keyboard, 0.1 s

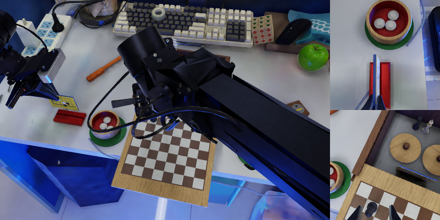R -15 440 340, -11 80 59, 98 0 18, 25. L -258 512 403, 56 82 -10, -19 0 -98, 3. Camera 605, 0 82 58, 100 0 0

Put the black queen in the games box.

R> a1 s3 L> x3
